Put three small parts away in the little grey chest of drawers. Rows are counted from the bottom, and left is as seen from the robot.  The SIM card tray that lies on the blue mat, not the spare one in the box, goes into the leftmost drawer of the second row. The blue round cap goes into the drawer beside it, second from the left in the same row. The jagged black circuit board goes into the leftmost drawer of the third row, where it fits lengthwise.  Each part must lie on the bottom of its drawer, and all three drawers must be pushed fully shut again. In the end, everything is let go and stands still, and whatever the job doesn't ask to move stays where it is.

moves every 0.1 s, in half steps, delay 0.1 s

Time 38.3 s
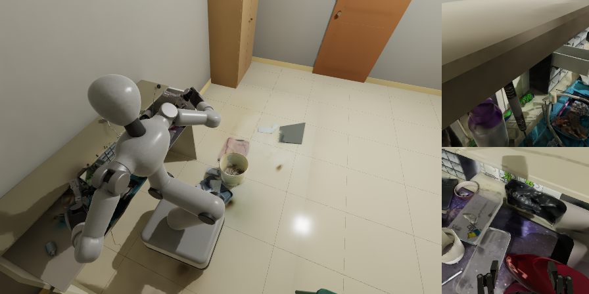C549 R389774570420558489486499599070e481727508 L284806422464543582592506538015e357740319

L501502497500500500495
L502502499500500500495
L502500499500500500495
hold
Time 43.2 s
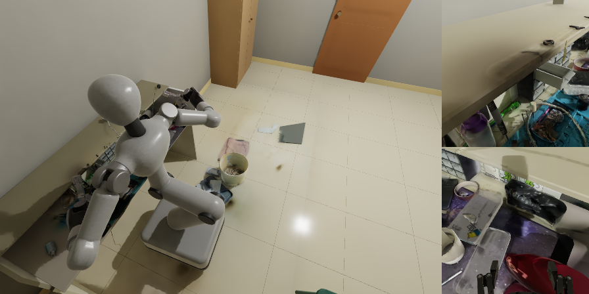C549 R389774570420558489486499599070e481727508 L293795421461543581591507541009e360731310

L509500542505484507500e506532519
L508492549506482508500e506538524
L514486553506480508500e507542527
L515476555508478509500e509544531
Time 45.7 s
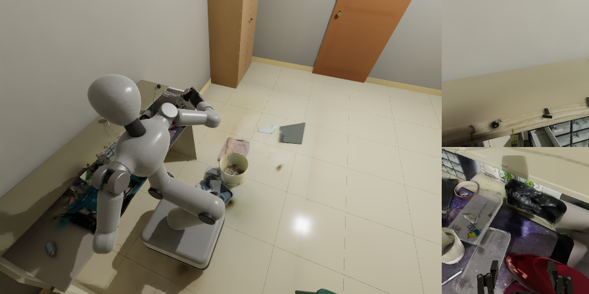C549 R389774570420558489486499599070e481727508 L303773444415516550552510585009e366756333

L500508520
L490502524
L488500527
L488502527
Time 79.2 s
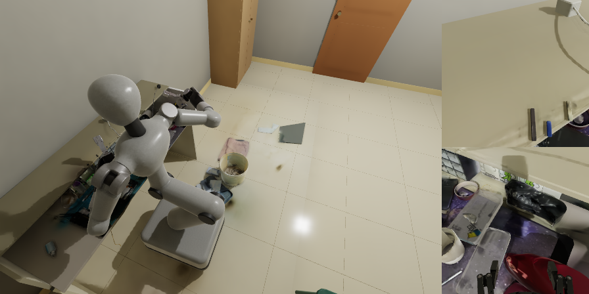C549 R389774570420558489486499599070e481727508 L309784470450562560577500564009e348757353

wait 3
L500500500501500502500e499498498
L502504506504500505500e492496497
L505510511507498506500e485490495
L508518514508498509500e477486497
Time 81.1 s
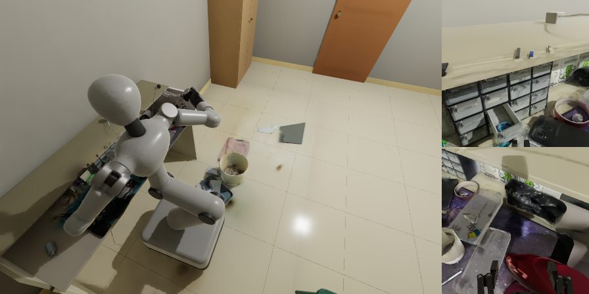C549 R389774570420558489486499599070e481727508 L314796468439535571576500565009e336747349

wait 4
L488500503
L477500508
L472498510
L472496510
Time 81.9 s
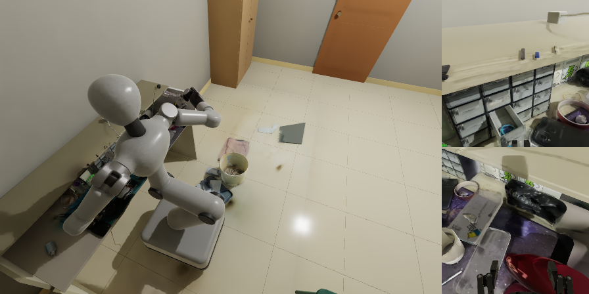C549 R389774570420558489486499599070e481727508 L311796469439534571576500565009e335746350

L483498507
L483498507
L482500510
L482498508
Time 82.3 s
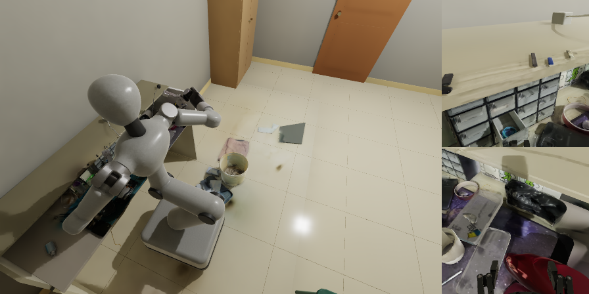C549 R389774570420558489486499599070e481727508 L307796470439534571576500565009e334745351

L483498507
L483498507
L483498507
L487498505
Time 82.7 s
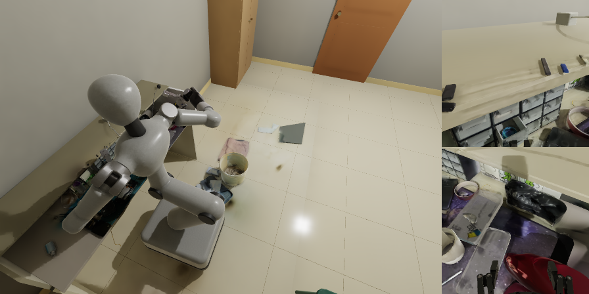C549 R389774570420558489486499599070e481727508 L304796471439534571576500565009e333745352

L490500507
L490500507
L489498505
L491498504
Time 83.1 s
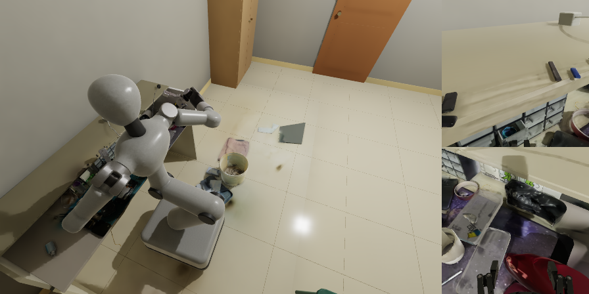C549 R389774570420558489486499599070e481727508 L302796472439534571576500565009e333745352

L491498504
L492500506
L493500505
L495498504
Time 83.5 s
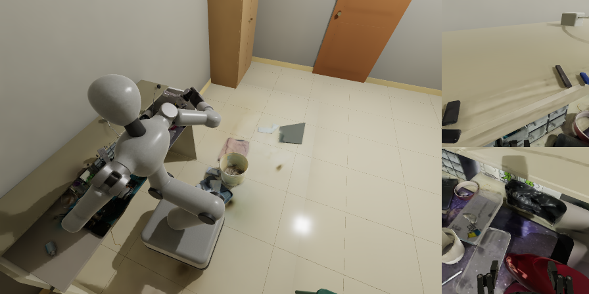C549 R389774570420558489486499599070e481727508 L300796473439534571576500565009e333744353

L493498503
L491498504
L491500504
L492500506
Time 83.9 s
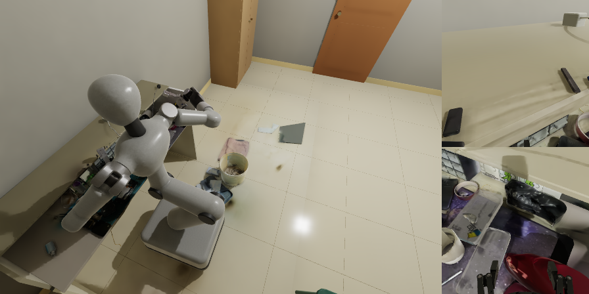C549 R389774570420558489486499599070e481727508 L299796473439534571576500565009e332744353

L492500506
L493498505
L496498502
hold
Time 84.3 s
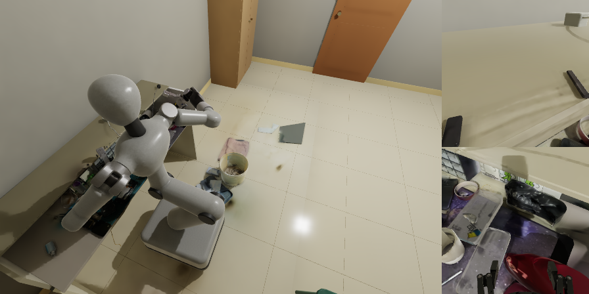C549 R389774570420558489486499599070e481727508 L298796474439534571576500565009e332744353

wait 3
L506498493
L516500487
L520502485
L509506481502488499532
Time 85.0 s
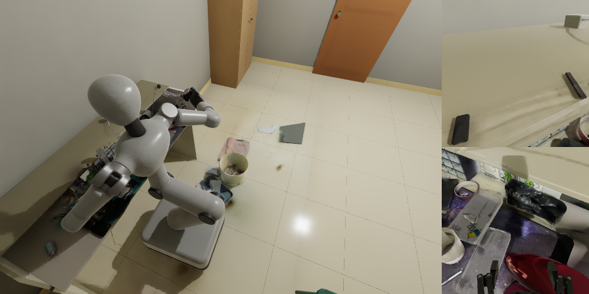C549 R389774570420558489486499599070e481727508 L299795472438534571576500565009e332744353

L494504476504474498532
L502504488503482497522
L501502491504484498505
L495502483504480500500
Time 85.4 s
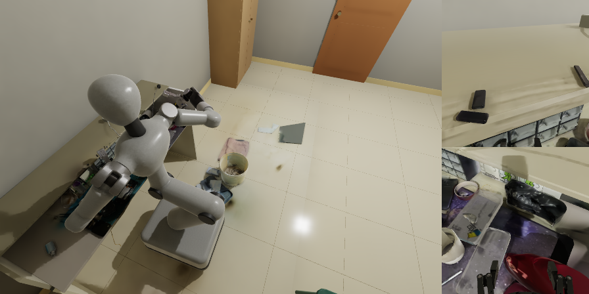C549 R389774570420558489486499599070e481727508 L297795468428533562565499576040e335747354

L499504487504482498500
L499504487503482497500
L497502488504482498500
L499502487504484498500
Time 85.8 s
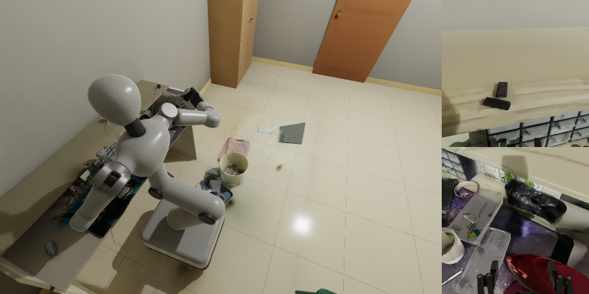C549 R389774570420558489486499599070e481727508 L296795465421532552554496584040e338750356

L501504491502488499500
L499502492502488499500
L499502492502488499500e527520506
L499502492504488498500e530522505
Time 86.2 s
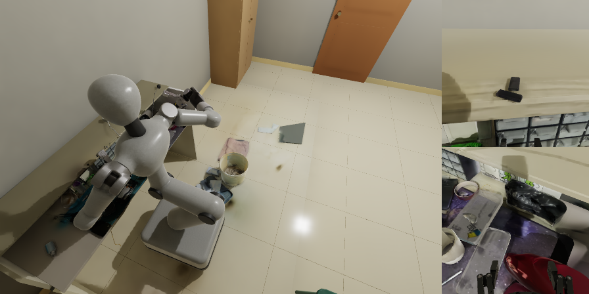C549 R389774570420558489486499599070e481727508 L295795463416531545546495589040e340753358

L502508488503488497500
L501504491502490499500
L500502496502492499500
L498502501e522514501
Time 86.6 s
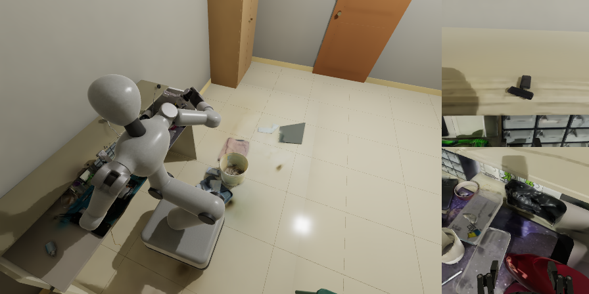C549 R389774570420558489486499599070e481727508 L294796461414531540540494591040e344755359

L497502503e525514498
L498506501
L496504502
L495502504
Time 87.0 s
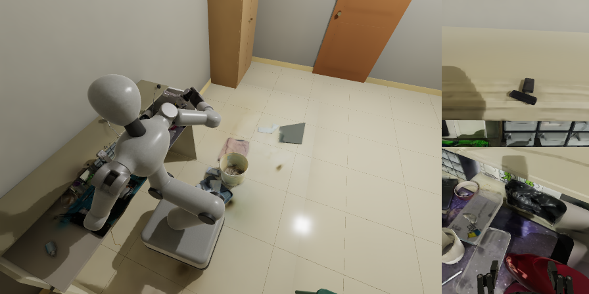C549 R389774570420558489486499599070e481727508 L293796461413531539539493592040e346757360

L493502505
L493500505e517510499
L493500503e519512498
L500506500499500498492
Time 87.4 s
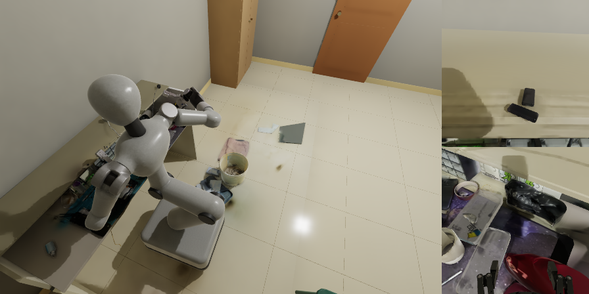C549 R389774570420558489486499599070e481727508 L291795462413531539539493592040e347757360

L503504501500500500492
L503500501500500500484
L504502500500500500486
L502502499500500500490
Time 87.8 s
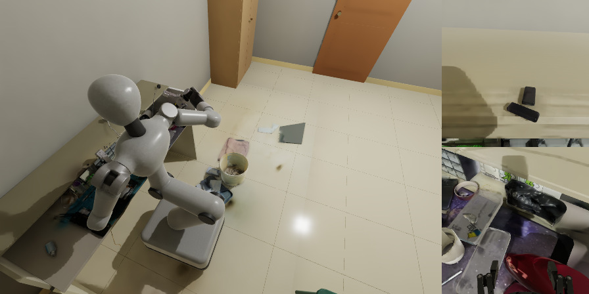C549 R389774570420558489486499599070e481727508 L291796462413531539539493592031e348758360

L502502499500500500492
L502500499500500500492
hold
hold
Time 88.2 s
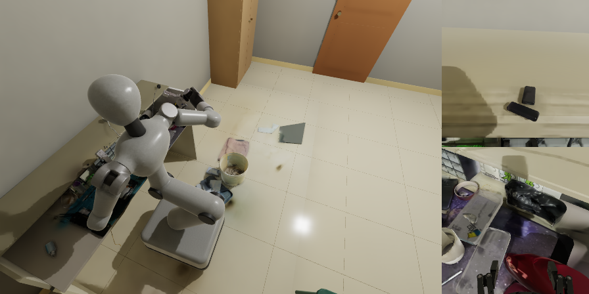C549 R389774570420558489486499599070e481727508 L291796462413531539539493592031e349758360

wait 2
L511500495
L523500492
L527502491
L526502489
L526502489e528512484
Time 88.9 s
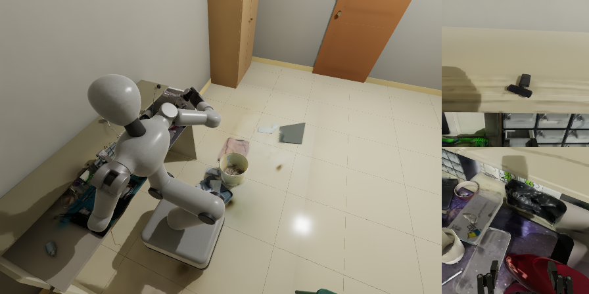C549 R389774570420558489486499599070e481727508 L296796461413531539539493592031e351759358

L524502490e533514486
L517502493
L515502494
L517502495
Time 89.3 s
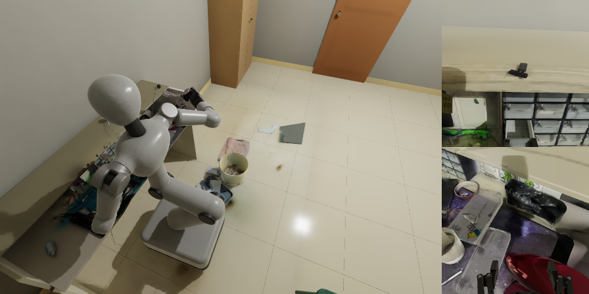C549 R389774570420558489486499599070e481727508 L300796459413531539539493592031e355761356

L517500495e527508491
L517500493e532510489
L517502493
L513502495
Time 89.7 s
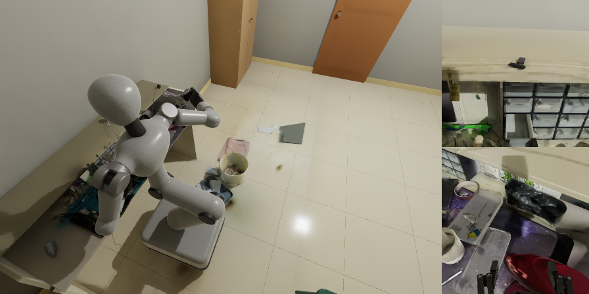C549 R389774570420558489486499599070e481727508 L303796458413530539539494592031e359762355

L512502497
L507502497e524506494
L504502498500502500514e522506495
L502502499499500498510
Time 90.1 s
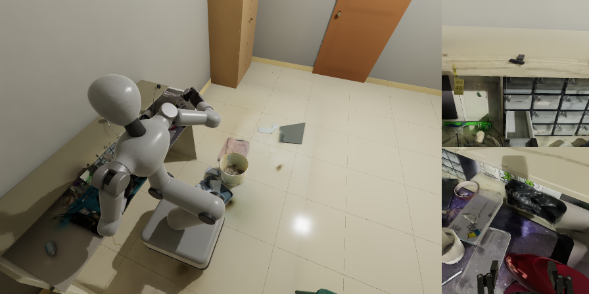C549 R389774570420558489486499599070e481727508 L304796457413530539539493592032e361763354

L501500502499500498507
hold
hold
hold
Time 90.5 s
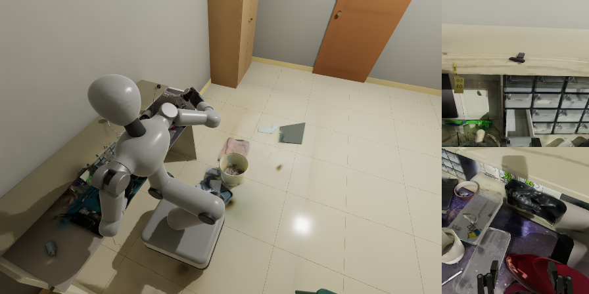C549 R389774570420558489486499599070e481727508 L304796457413531539539494592040e363763354

L507490497500500500492
L515482494500500500492
L518478492500500500488
L515484494500500500492e527504491
L507492497500500500495e524506494
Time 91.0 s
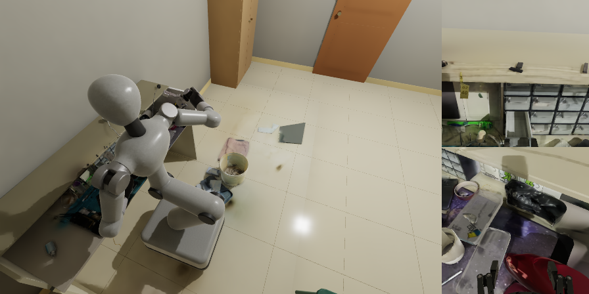C549 R389774570420558489486499599070e481727508 L307792456413530539539494592027e364763353

L504502498
hold
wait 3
L498500501500502500500e499498498
L499496507499506503500e497498497
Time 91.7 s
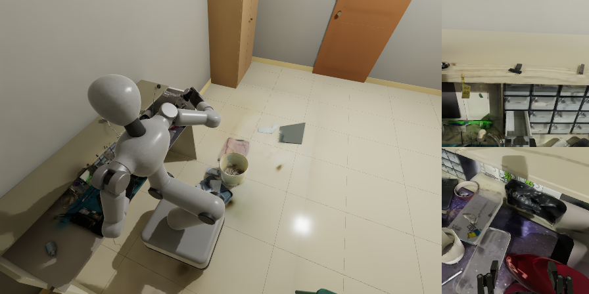C549 R389774570420558489486499599070e481727508 L308792456413531539539493592026e366763352

L496490517501510506500e491496495
L494484527501516508500e487496495
L494482533502522510500e483494492
L496478536500526511500e480492489
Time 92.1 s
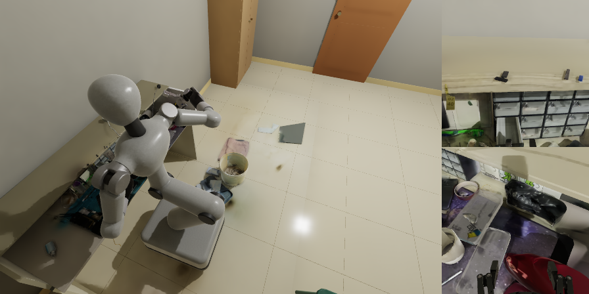C549 R389774570420558489486499599070e481727508 L307789462417527549550494587026e364763351

L496476541499528513500e476490490
L500472546498532516500e474488489
L507476547496536517500e471486488
L512480545495540515500e470484485
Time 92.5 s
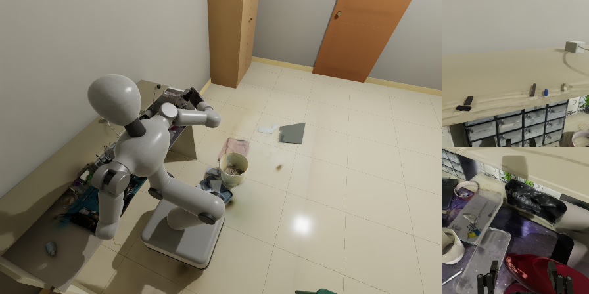C549 R389774570420558489486499599070e481727508 L309784472429519567569501573026e359760349

L516484543494542516500e470482485
L520488537490542517500e469480483
L526494530487544516500e467478484
L531500522485546515500e466476482
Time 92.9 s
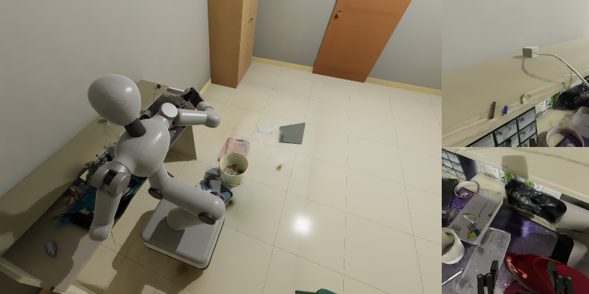C549 R389774570420558489486499599070e481727508 L315782480452518586588513546026e353757346

L533508512482546514500e468474481
L535514500481546512500e468474481
L535522490479544511500e468472481
L531530476475544513500e470472480
